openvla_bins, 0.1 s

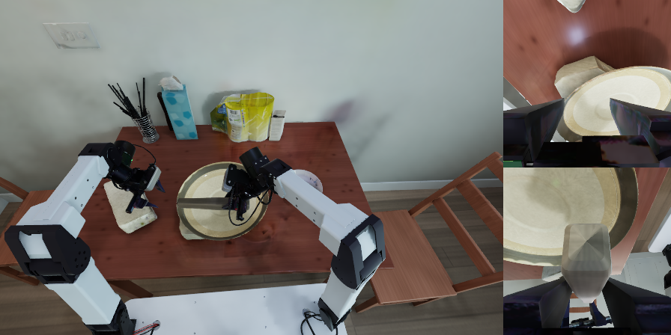R -80 112 717, -67 46 58, -5 76 -65, 31. L -311 103 757, 39 55 74, 22 -84 50, 54. Camera 831, 0 -63 -77

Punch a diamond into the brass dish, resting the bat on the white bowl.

139 125 124 126 136 139 0 119 128 134 132 127 142 157
